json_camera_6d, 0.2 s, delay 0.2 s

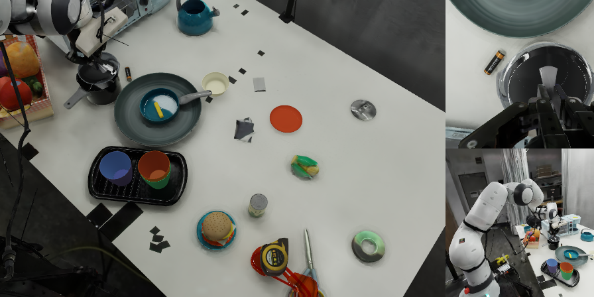R -344 -234 1020, 1 44 90, -59 73 -35, 12. Camera 929, 1 -47 -88
{"arm": {"position": [-0.344, -0.234, 1.020], "rotation": [0.806, 0.525, -0.271, -0.591, 0.725, -0.353], "gripper": 0.012}}

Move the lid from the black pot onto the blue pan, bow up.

{"arm": {"position": [-0.279, -0.206, 1.004], "rotation": [0.812, 0.514, -0.275, -0.583, 0.728, -0.361], "gripper": 0.000}}
